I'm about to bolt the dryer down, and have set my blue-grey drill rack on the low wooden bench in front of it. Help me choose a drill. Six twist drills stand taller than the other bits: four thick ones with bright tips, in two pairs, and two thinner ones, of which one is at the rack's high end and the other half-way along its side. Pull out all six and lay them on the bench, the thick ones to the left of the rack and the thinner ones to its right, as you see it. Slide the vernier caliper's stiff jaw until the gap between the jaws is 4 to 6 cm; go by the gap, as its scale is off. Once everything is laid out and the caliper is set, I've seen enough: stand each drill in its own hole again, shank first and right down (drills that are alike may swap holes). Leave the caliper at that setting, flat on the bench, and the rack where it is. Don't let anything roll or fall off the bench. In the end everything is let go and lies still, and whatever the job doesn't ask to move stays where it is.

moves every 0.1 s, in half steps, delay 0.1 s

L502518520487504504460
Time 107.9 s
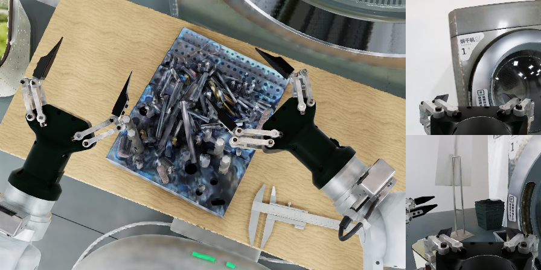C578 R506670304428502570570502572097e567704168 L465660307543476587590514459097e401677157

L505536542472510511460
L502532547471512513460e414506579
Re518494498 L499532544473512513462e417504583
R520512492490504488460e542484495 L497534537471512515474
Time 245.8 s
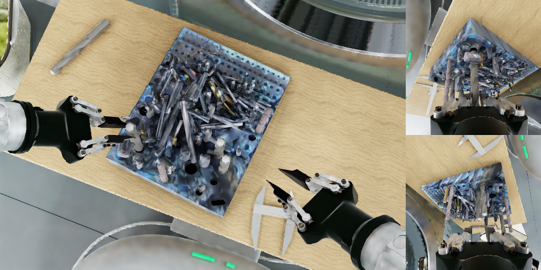C578 R523687270451570552428501431023e626613172 L472700289567573512481500598016e352621224

hold
hold
hold
hold
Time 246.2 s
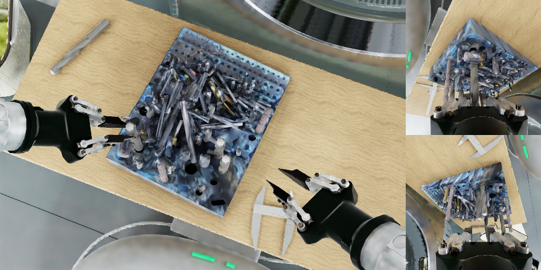C578 R523687270451570552428501431023e626613172 L472700289567573513481500598016e352621224

hold
L497504499
L497510499499500503490
L497514499
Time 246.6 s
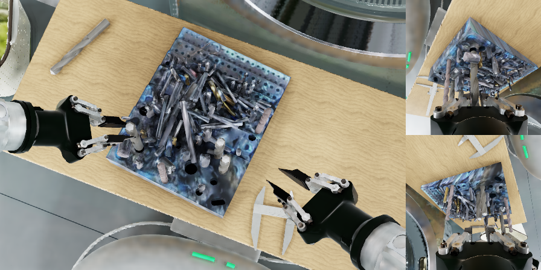C578 R523687270451570552428501431023e626612172 L471700289567574512481500598016e352621225

L499516498
L497518499
L499512498
L500506500
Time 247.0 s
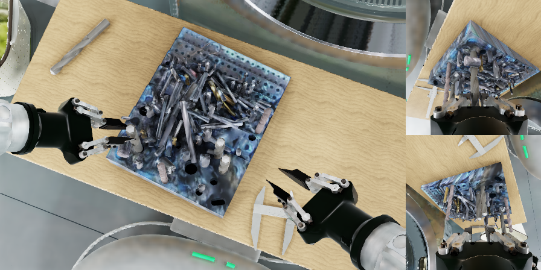C578 R523687270451570552428501431023e626612172 L471703289566574512481500598016e352620226

hold
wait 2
L497512499
L497520499501500497490
L497522499
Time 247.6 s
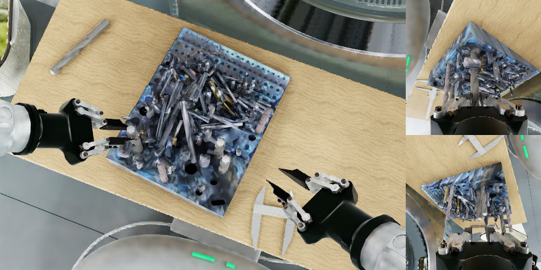C578 R523687270451570552428501431023e626612172 L471705289567573513482500598016e352620226

L497516499
L498512501
L498514501
L497516499499500498490
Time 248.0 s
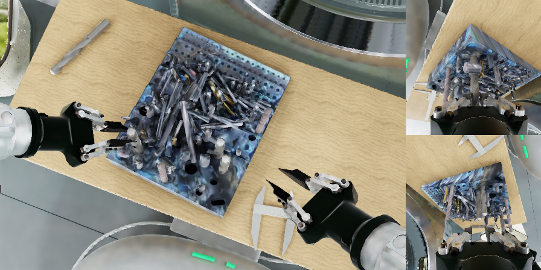C578 R523687270451570552428501431023e626612172 L471708289567573513481500598016e352620227

L497516499
L498514501
L500506500
Le498508494
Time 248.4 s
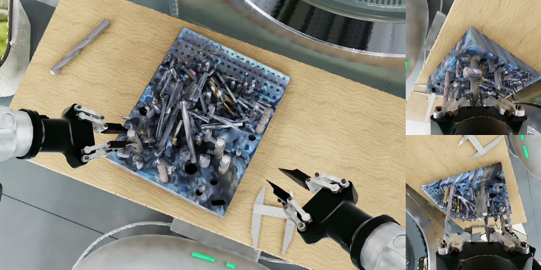C578 R523687270451570552428501431023e626612172 L471710289568572512482500598016e352620228

hold
hold
hold
hold
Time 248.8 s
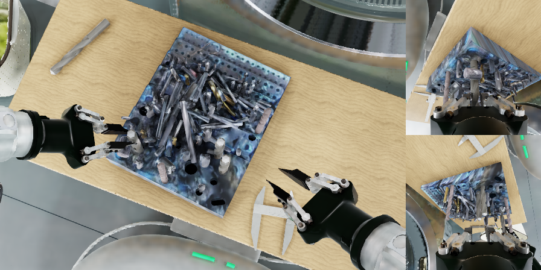C578 R523687270451570552428501431023e626612172 L471710289568573512481500598016e352621228

hold
hold
hold
hold
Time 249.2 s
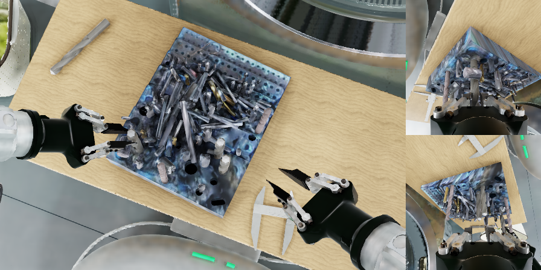C578 R523687270451570552428501431023e626612172 L471710289568572513481500598016e352621227

L500500500500500500514
L500500500500500500514
L500500500500500500512
hold
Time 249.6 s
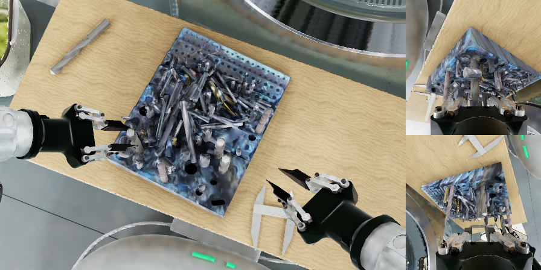C578 R523687270451570552428501431023e626612172 L471710289568572513481500598028e352621227

hold
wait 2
L482480497
L467460494
L451456511497488499500
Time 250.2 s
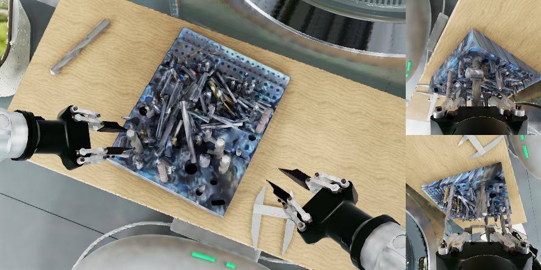C578 R523687270451570552428501431023e626612172 L467706287568573512482501598029e352621221

L441466520493478498500
L441474525492476496500
L447498538492476496500
L450522549493474498500
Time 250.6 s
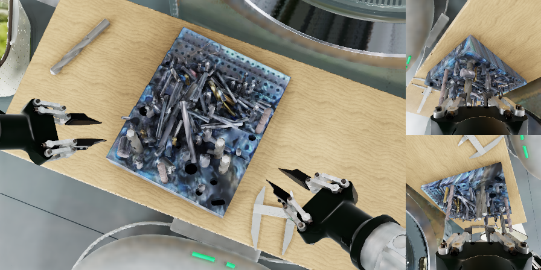C578 R523687270451570552428501431023e626612172 L457702292568571518467508594029e351622210

L447536552491474499500
L465526534494484500500
L463524537493482498500
L459528544490474495500
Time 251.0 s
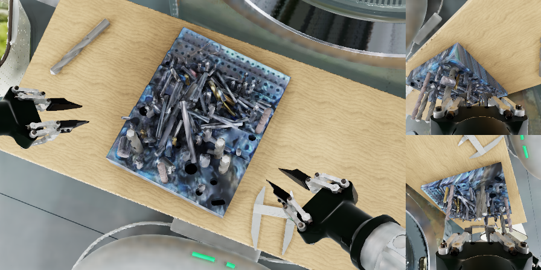C578 R523687270451570552428501431023e626612172 L449707299566571523454513588029e351622210

L455530543491474499500
L476516522467454487500
L494506508439430473500
L496504501430422470500
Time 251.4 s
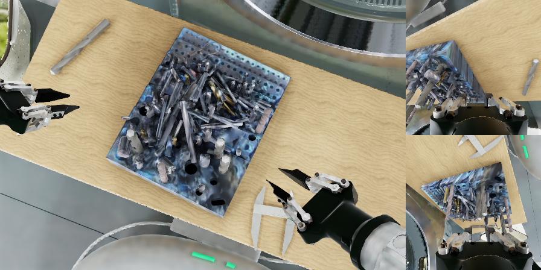C578 R523687270451570552428501431023e626612172 L444710304565571528430540560029e351624210

L494504502430422471500
L494504502428420470500
L496504499423416468500e499480511
L495504497420412466500e498476513
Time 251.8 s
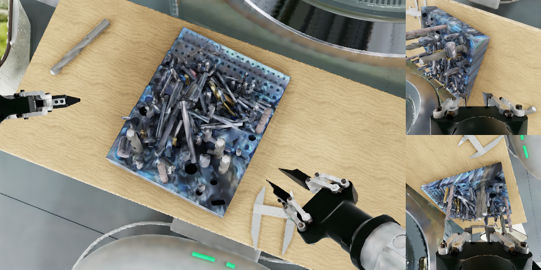C578 R523687270451570552428501431023e626612172 L444710305565570529428569493029e351625210

L492506496414408466500
L494506494411406465500
L498506494413408462500
L498506494415412464500
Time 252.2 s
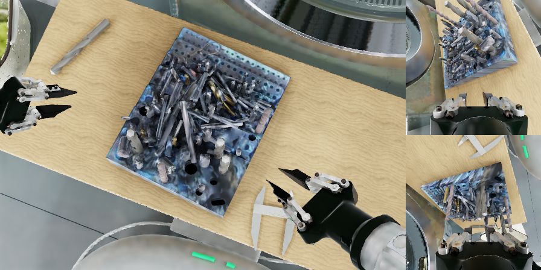C578 R523687270451570552428501431023e626612172 L444711305565570530474557422029e351623211

L494506495421418468500
L476518518452440479500
L460530540480458489500
L448538548488466495500
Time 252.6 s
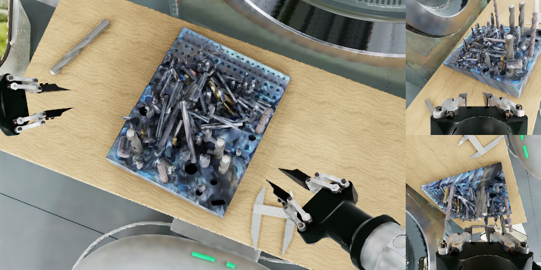C578 R523687270451570552428501431023e626612172 L440714307563570533523524406029e351623212

L450536547488472495500
L455530543492476496500
L453532544492476496500e500512515
L451536545490474495500
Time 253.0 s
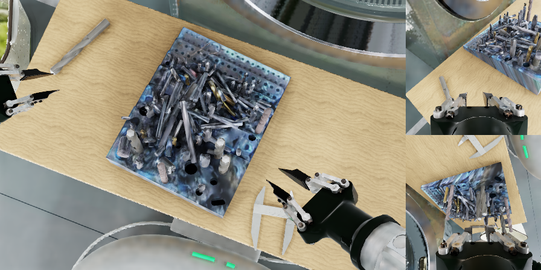C578 R523687270451570552428501431023e626612172 L432720316559570539541516410029e351624215

L455532543492476494500
L467536535492478496500
L478538530492480496500
L484534522492482496500
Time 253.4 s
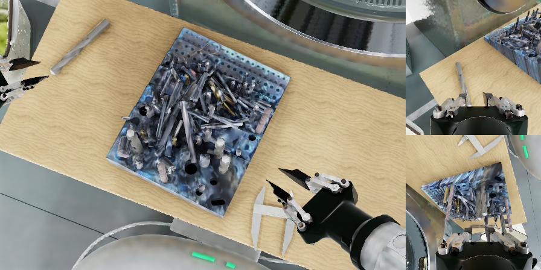C578 R523687270451570552428501431023e626612172 L426727323555570545556509418029e351625220

L485528519495486497500
L490522514497490499500
L497518511497488497500
L500516506497488497500
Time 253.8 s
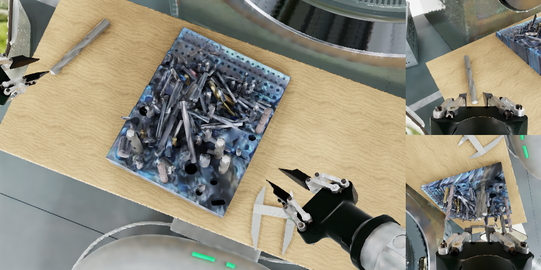C578 R523687270451570552428501431023e626612172 L424731326552570548564505423029e352625225

L504516505497490497500
L505514503497488497500
L505514503495488497500
L507514502494490495500
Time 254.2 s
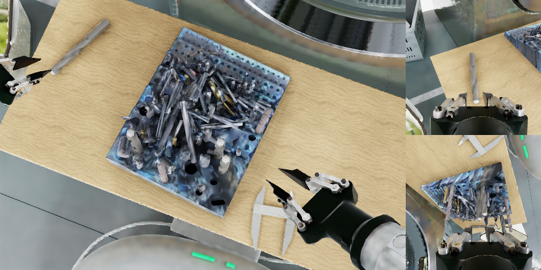C578 R523687270451570552428501431023e626612172 L424734327549570551571502429029e352624227

L505508503
hold
L497500503
L497500503
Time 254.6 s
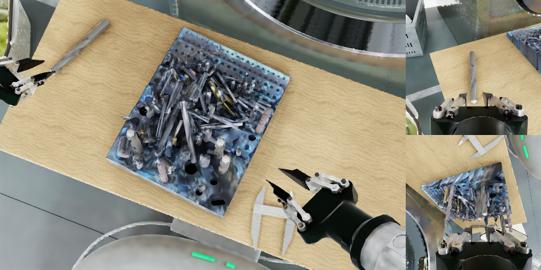C578 R523687270451570552428501431023e626612172 L425735327549570551572500431029e353624229

hold
hold
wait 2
L511514509
L518524517
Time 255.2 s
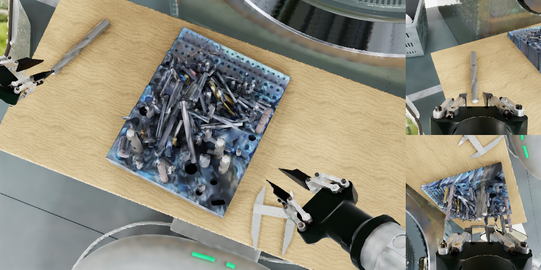C578 R523687270451570552428501431023e626612172 L426736329549570552572500431029e353623231

L517528516
L505520509
L503520503
L504520505
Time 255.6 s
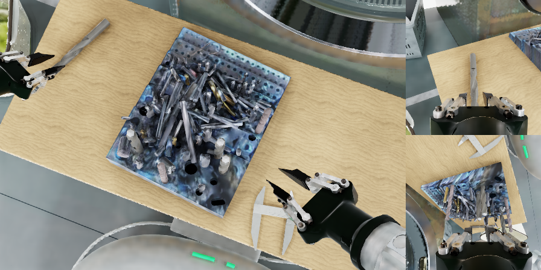C578 R523687270451570552428501431023e626612172 L429739332550570552572500431029e356621240

L506518505
L503516503
L503516501499498503500
L503516503
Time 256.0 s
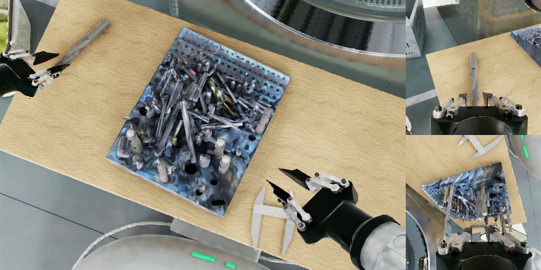C578 R523687270451570552428501431023e626612172 L430742333549570552573500431029e358620246

L507516502
L500512500
L497508497500500500472
L497506497500500500472
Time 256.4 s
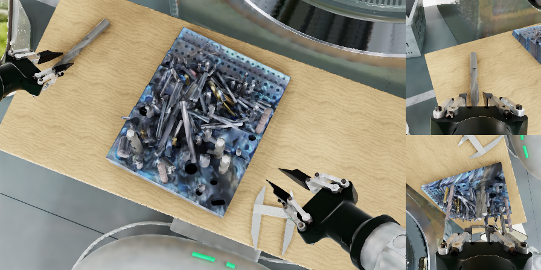C578 R523687270451570552428501431023e626612172 L432743335549570552573500431018e359620249

L496506495498500501483
L496506495498500501486
L496506495498500501486
L496506495498500501486
L496506495
L496506495
L496504495
L496504495
L496504495
L498504494
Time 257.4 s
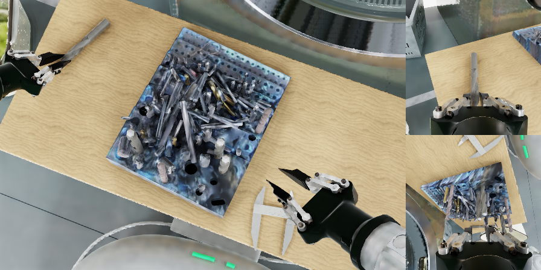C578 R523687270451570552428501431023e626612172 L432743335549570552573500431016e359620247

L499504496
L499504496
L499504496
L497504497
L497504497
L499504496
L499504496
L498482494502512506490
L498460494505524511490
L517424493511528507490
L542392495514528504490
L558384486515528502490
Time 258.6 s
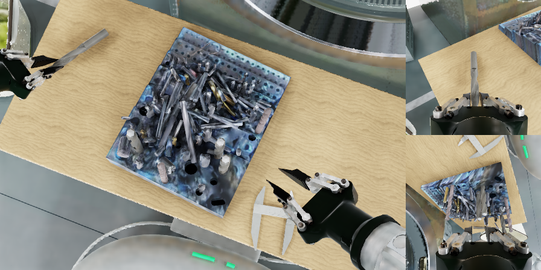C578 R523687270451570552428501431023e626612172 L431734329551574544558508419016e355623237

L564386478515530502490
L564388472513532502490
L563388474514532504490
L561390473516532503490
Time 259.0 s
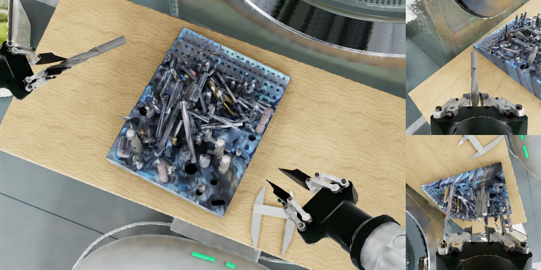C578 R523687270451570552428501431023e626612172 L441716322557574536538515409016e352627225

L560392471515532502490
L559392469516532503490
L558392469516532503490
L558394465516532503490
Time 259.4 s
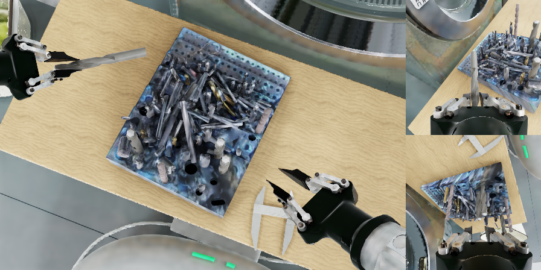C578 R523687270451570552428501431023e626612172 L451698314561574528517523404016e352629222

L554396466518532503490
L551404469518532503490
L546412473516532503490
L529444487542556512490
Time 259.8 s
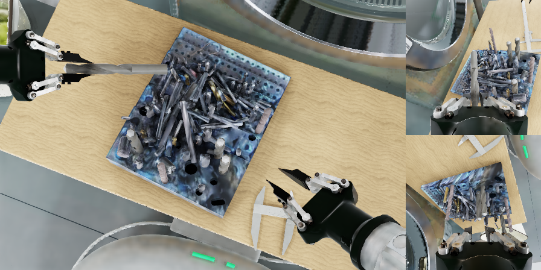C578 R523687270451570552428501431023e626612172 L459681307564574521495531405016e352629223

L513472500569578518490
L504490501574582521490
L506490498572582522490
L508488498572584522490
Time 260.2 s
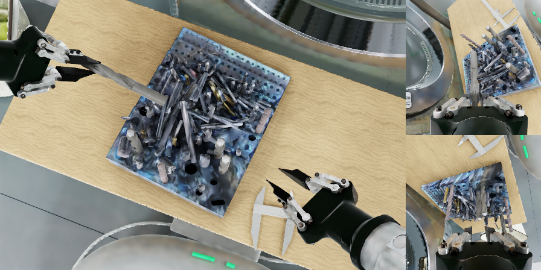C578 R523687270451570552428501431023e626612172 L460679307564574521442564450016e352629224

L508488500574584521490
L508488500571584520490
L514488498571582520490
L506492494540550513490
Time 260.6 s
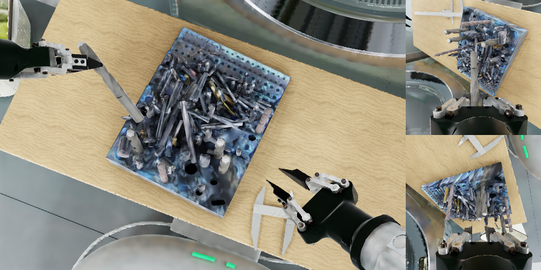C578 R523687270451570552428501431023e626612172 L460678309564573522423563514016e352626224

L507496489560564517490e501402491
L512496484548556514490e503436495
L511498476526538509490e501466497
L508496485505512503490
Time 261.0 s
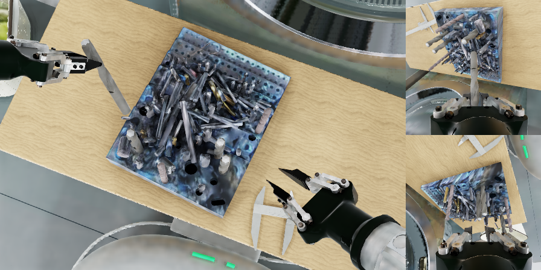C578 R523687270451570552428501431023e626612172 L461678308565572523429547553016e352613223

L506492498
L504492499
L505492496
L505492496
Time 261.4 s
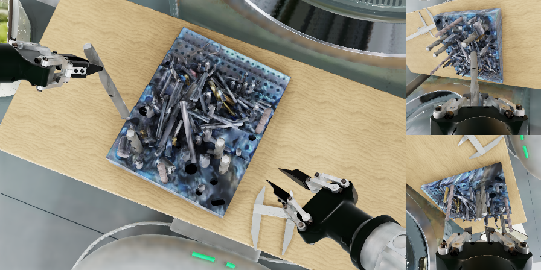C578 R523687270451570552428501431023e626612172 L461678308565573523429547553016e352612223

L504494499
L502494499
L502496499
hold
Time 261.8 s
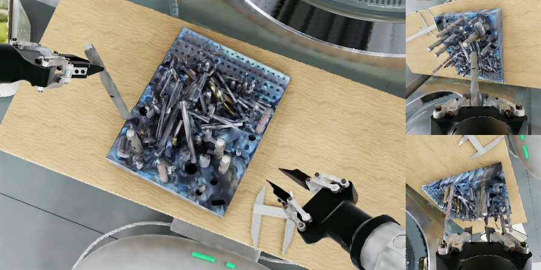C578 R523687270451570552428501431023e626612172 L461678308565572523430546554016e352612222

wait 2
L502498499508506491490
L502498499517512480490
L495506497518518490490
L493510498520522502490e498526494
